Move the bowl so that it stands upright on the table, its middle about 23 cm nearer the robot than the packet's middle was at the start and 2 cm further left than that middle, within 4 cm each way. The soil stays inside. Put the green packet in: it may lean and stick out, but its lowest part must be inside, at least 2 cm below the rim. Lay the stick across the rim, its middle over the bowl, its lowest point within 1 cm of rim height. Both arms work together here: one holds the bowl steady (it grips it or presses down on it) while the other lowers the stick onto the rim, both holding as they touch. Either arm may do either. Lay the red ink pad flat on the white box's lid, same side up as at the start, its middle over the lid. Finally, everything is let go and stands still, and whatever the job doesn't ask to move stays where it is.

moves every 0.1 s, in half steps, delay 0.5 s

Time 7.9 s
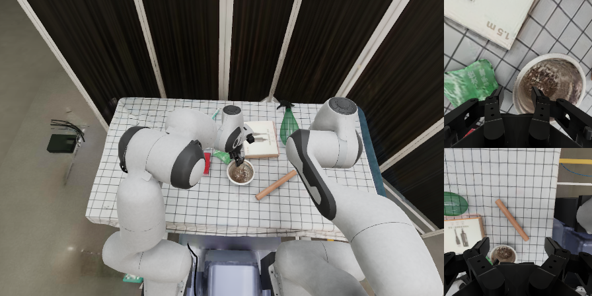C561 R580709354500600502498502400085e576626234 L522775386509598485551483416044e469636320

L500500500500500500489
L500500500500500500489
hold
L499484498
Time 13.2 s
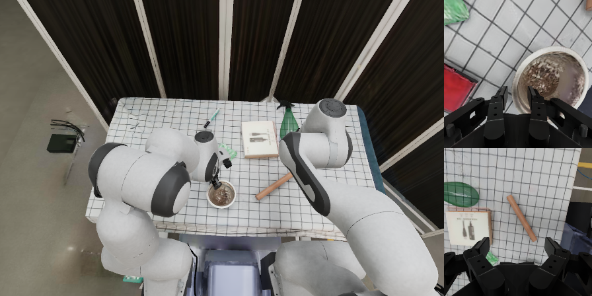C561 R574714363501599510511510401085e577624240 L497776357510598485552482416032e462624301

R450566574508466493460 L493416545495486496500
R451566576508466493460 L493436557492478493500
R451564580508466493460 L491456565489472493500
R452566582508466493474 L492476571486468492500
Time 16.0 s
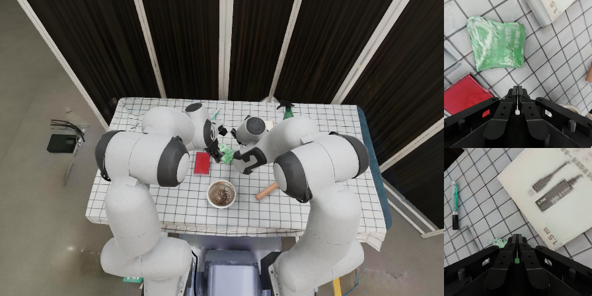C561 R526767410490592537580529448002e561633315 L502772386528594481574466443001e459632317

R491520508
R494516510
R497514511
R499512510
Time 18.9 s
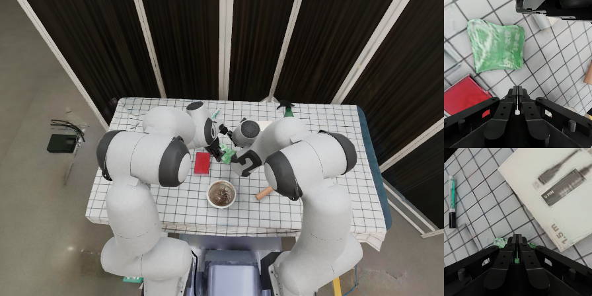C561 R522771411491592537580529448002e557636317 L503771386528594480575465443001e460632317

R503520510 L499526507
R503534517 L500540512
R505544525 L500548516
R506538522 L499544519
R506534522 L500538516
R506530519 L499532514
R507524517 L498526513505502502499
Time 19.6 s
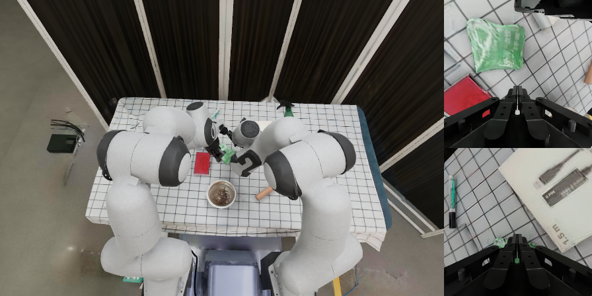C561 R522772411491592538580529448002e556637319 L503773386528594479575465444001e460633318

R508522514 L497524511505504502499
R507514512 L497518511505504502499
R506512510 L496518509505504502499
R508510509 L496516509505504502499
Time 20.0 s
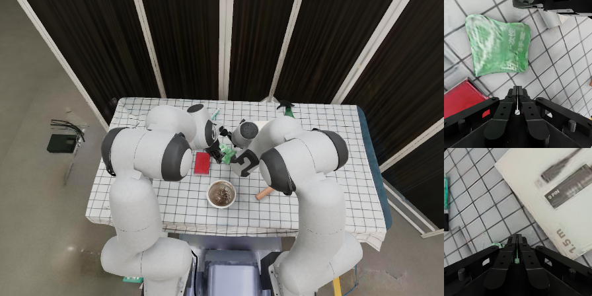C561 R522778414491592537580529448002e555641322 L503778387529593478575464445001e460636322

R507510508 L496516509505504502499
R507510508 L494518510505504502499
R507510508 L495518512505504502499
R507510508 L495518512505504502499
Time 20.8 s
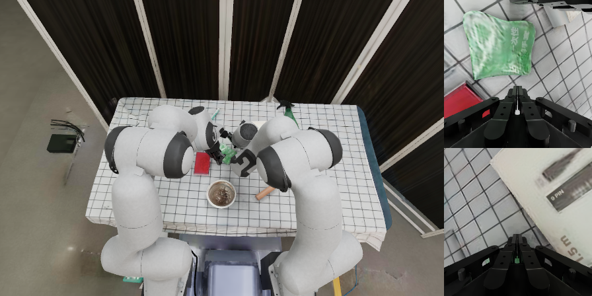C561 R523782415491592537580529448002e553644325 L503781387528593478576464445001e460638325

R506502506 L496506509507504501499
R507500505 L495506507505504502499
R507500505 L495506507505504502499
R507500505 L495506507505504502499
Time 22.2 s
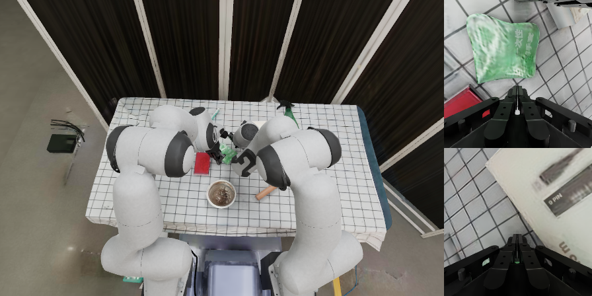C561 R524783416491592538580529448002e554645326 L503783388527594479575466444001e461639326

hold
hold
R496500500
R496500500
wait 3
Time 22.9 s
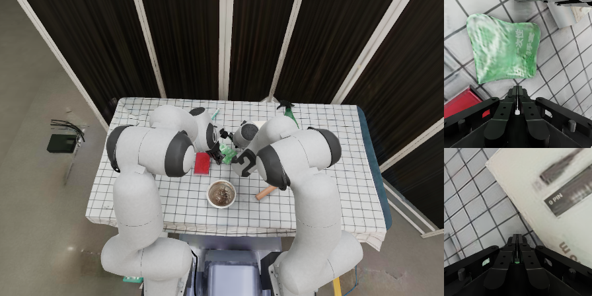C561 R524784416491592538580529448002e554646327 L503783389527594479575466443001e461639326

R497502495 L502502499
R497502490 L504504502
R495502487 L507504508
R491502480 L511504512
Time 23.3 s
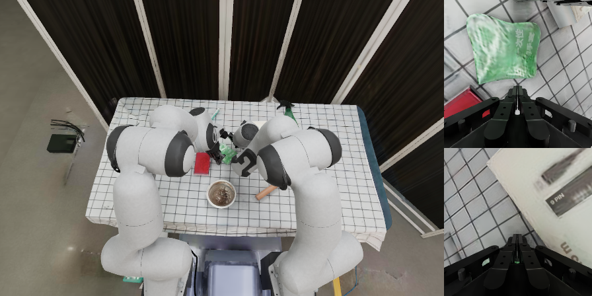C561 R524784416491592538581529449002e554646327 L503784389527594480575466443001e461639326

R488502475 L514502517
R487502468 L516502521
R489502469 L514500520
R493502467 L514502520
R494502464 L515502522
R495502466 L513500518
R494502462 L514500520
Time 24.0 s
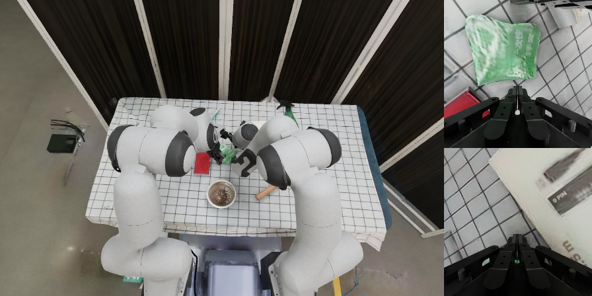C561 R522784416490592538581530449002e554646327 L504784389527594480574466442001e461639326

R492502458 L514500520
R493502460 L512500516
R496502461497506499499 L510498513
R496502461497506499499 L510498513
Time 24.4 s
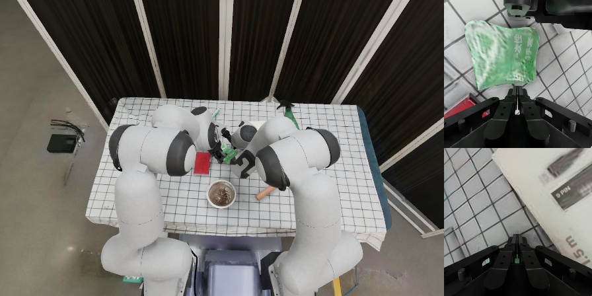C561 R521784415490592538582530451002e553646326 L505784391527594480574466442001e462640327

R496502461497506499499 L510496513
R495502464496506500499 L510496513
R495502464497506502499 L510496513496496500499
R495502464497506502499 L510496513496496500499
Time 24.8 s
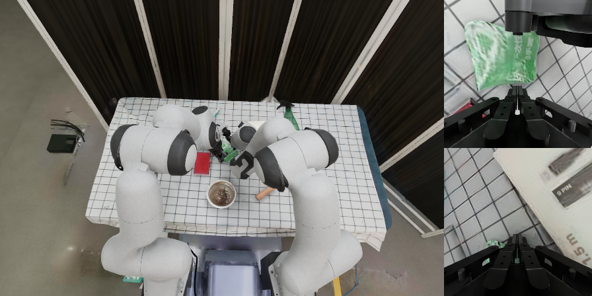C561 R521784415490592539582530451002e552646326 L505785392527594481574467441001e462641328

R495502464497506502499 L510496513496496500499
R496502465496506500499 L510496513
R496502465496506500499 L510496513
R496502465496506500499 L510496513
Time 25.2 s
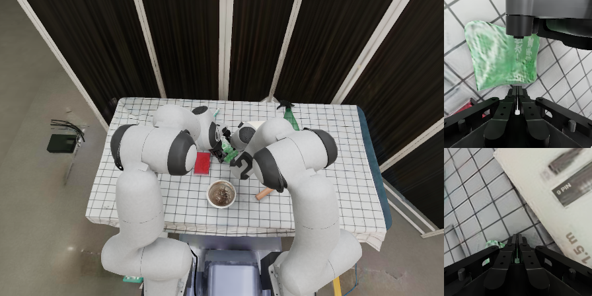C561 R521784414490591539582530451002e551646325 L505785392527594480574467441001e462641328

R496502465496506500499 L510496513
R496502465496506500499 L510496513
R496502465496506500499 L510496513
R496502465496506500499 L509496511
R495502464496506500499 L507496512
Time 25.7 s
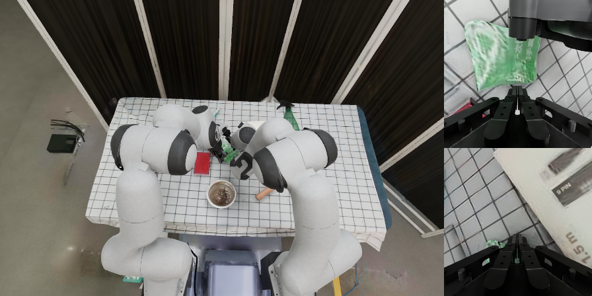C561 R521784414490591539582530451002e551646326 L505785392527594479574466442001e462641328

R494494462491506505499 L507488512507498496499
R492486461488506507499 L508480514510498494499
R491468459481506511499 L511462515516498488499
R490450458477504513499 L512444516523496484499
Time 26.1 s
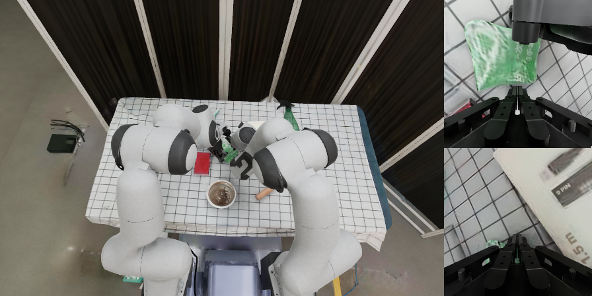C561 R521784414490591539582530451002e553645326 L506785392527594478574465443001e462641328

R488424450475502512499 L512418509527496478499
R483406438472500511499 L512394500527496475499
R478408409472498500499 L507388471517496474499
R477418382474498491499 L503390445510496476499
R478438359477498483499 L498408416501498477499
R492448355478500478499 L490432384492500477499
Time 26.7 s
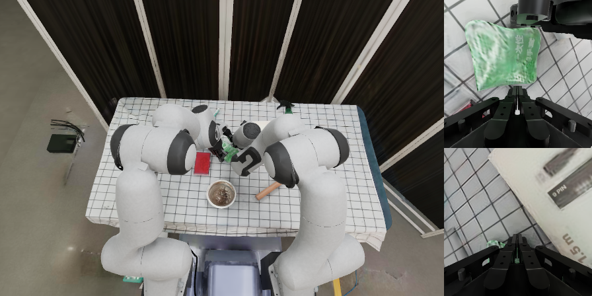C561 R522780415485593533578532446002e562642326 L507783393530594482573465441001e461640326

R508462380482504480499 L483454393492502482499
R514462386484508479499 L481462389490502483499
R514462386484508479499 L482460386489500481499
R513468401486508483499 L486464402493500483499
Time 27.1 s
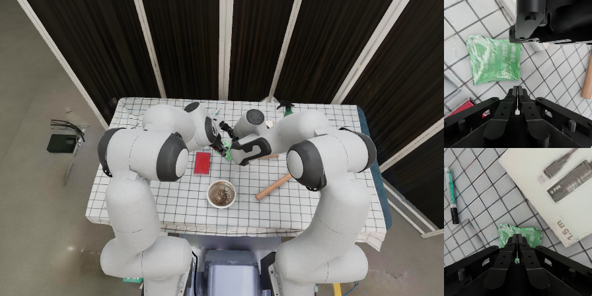C561 R518768408484596523580526445002e570635319 L509769392542590487570459441001e458633319

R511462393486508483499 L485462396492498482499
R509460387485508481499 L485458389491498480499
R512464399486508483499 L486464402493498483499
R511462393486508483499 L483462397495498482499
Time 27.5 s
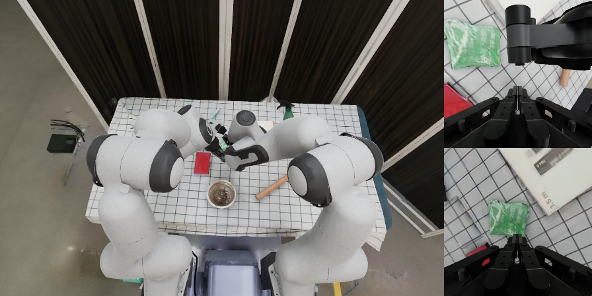C561 R518763395494599515582514445002e568629310 L509764380549585481565449444001e456628311

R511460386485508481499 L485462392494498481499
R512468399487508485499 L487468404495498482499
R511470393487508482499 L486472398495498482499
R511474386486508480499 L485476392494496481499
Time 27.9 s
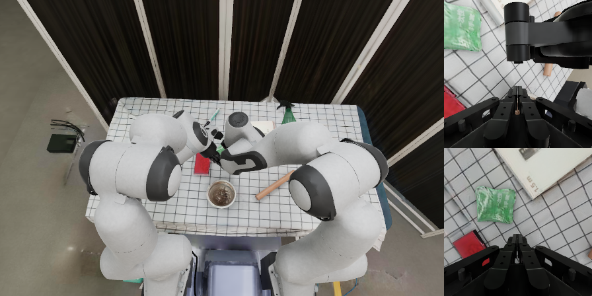C561 R517759384502600509583503444002e567625302 L509760369556579475561440448001e456625305

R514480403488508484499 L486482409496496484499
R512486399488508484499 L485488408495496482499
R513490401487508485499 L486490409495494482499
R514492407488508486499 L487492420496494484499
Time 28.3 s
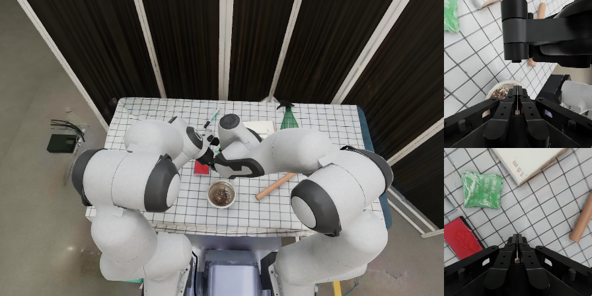C561 R517756374510599503583494444002e565623295 L509756359562573470556433451001e456622299

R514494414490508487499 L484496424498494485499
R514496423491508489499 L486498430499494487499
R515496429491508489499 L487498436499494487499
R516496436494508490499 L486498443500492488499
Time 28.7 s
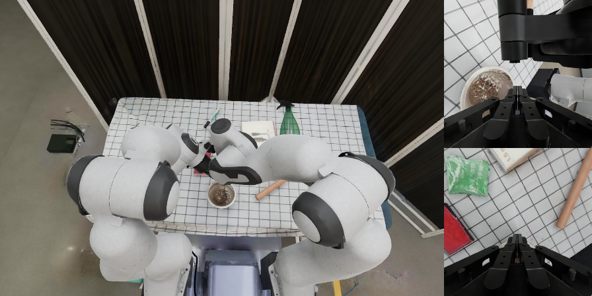C561 R517754364518598498582484445002e565621290 L509755348567566465550426455001e456621295

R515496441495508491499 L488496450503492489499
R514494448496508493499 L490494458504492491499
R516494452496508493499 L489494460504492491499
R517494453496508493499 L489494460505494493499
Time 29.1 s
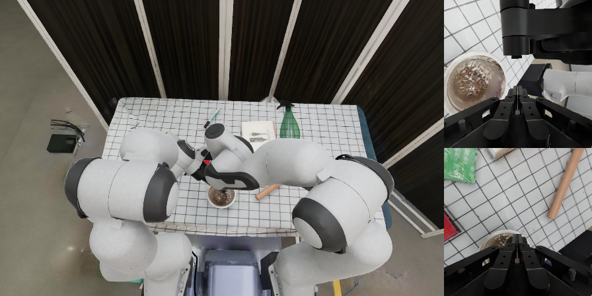C561 R517755357523597493581477446002e564621289 L508756340570561462546422459001e456621294

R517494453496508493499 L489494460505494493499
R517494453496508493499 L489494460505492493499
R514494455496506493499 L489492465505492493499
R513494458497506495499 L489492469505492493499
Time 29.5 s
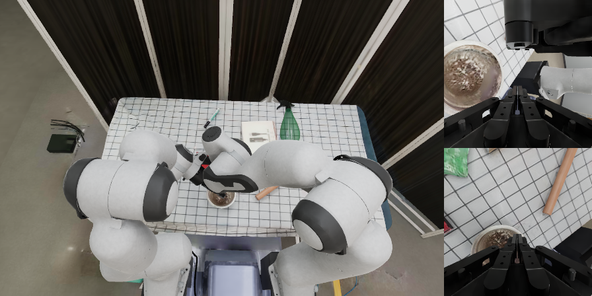C561 R517756354525596492580474446002e564621289 L507756336571558461544419460001e455621294

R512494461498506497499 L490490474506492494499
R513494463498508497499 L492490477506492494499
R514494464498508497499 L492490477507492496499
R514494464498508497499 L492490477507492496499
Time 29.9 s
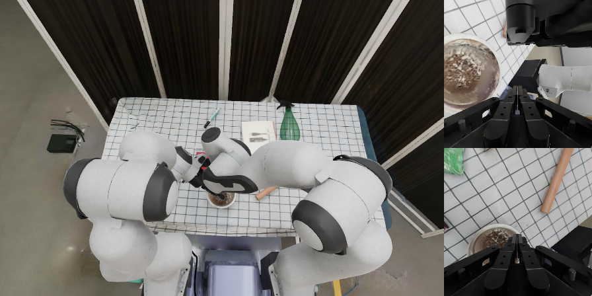C561 R518756352527596490580472446002e563621289 L507757334572557460543419461001e455621294

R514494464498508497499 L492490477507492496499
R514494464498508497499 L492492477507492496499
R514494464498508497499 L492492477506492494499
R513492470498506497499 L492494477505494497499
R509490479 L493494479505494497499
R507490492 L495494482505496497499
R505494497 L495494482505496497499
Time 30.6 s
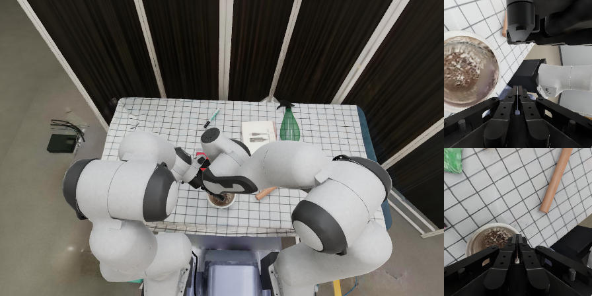C561 R518756351527596490579472446002e563621288 L507757334573556461543418461001e455621293

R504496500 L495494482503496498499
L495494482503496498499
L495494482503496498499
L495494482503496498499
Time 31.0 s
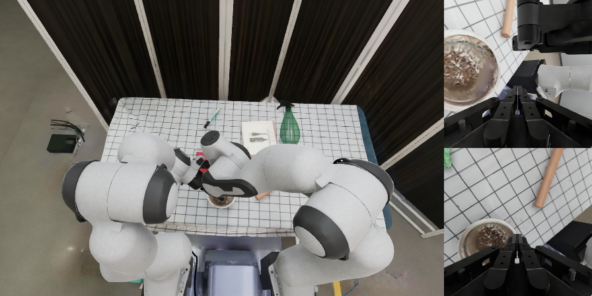C561 R519755348529595488578470445002e564621286 L507757333573556462542418461001e455621293

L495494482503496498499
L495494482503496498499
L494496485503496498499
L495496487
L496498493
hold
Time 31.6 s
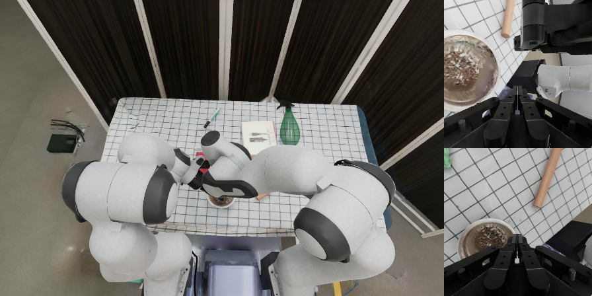C561 R519755348529595488577470444002e564620285 L507756333573556462542418461001e455620292

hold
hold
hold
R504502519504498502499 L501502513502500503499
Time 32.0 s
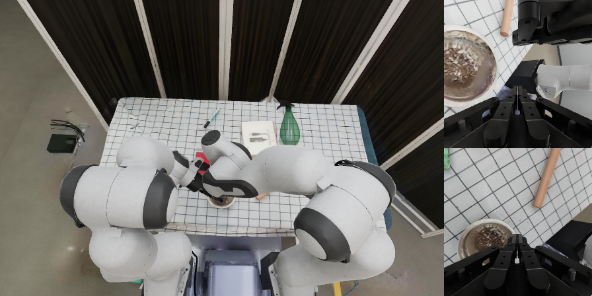C561 R519755348528595488577470444002e564620285 L506756331574556464542418461001e456620290

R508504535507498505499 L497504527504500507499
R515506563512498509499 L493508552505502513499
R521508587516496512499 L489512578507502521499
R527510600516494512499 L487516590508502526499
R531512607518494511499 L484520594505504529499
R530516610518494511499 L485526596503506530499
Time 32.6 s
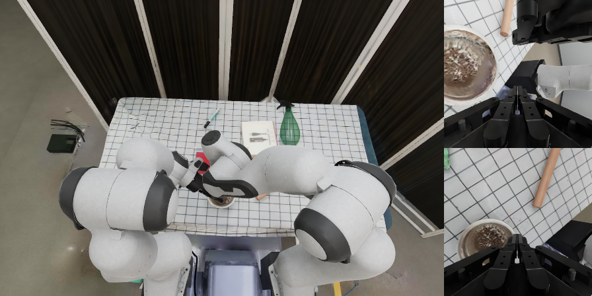C561 R520755348528595488577471443002e564620285 L505756331574556464542419460001e456620289

R525520612516494512499 L486532597502506531499
R514524586511494507499 L492534576498506524499
R512528590509494508499 L495538576497506523499
R509528598512492509499 L493542582498506524499
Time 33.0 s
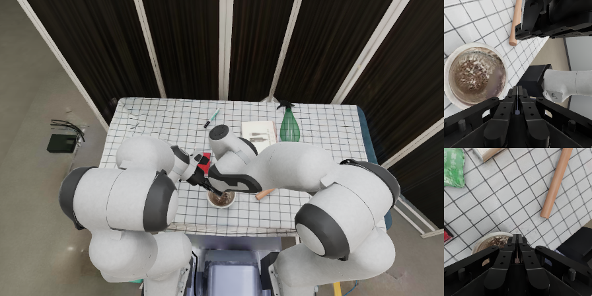C561 R522754359521598496578480441002e565620286 L504755342570564469549425456001e456620289

R511528613513492511499 L491542594500506528499
R510528595509494508499 L497538580499504523499
R514528598509494508499 L499538583501504522499
R512530603512494509499 L495540588502504524499
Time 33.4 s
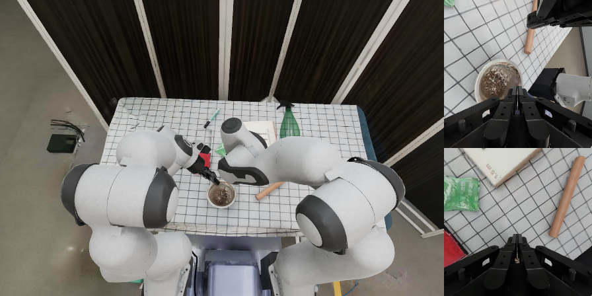C561 R527754371516599503579489440002e567621289 L501755352563572471556432453001e456620292

R514528614515492510499 L491542597502504529499
R509528594511494507499 L494538584501502522499
R511530597509494508499 L496540587501502522499
R512530603510494510499 L495546593502502524499
